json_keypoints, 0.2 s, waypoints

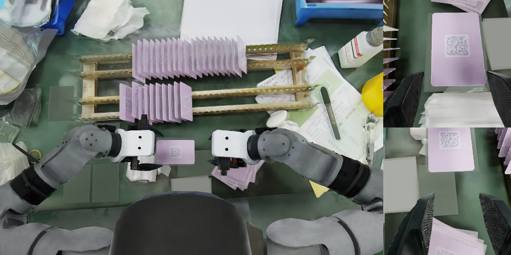R 173 -52 82, 7 70 -71, 100 -8 2, 42. L 178 64 68, -4 -71 -70, -100 6 0, 62. Camera 105 -4 696, 19 -1 -98, -4 -100 0
{"right": {"points": [164.8, -135.6, 167.5, 142.4, -49.5, 81.2, 204.5, -54.6, 82.5]}, "left": {"points": [183.6, 149.1, 152.7, 137.3, 66.3, 68.5, 219.3, 61.4, 68.3]}}

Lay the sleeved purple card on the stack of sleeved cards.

{"right": {"points": [163.9, -149.4, 169.8, 141.7, -62.2, 84.4, 204.4, -67.8, 85.6]}, "left": {"points": [179.9, 132.9, 149.7, 138.8, 50.6, 64.8, 210.0, 46.5, 64.2]}}
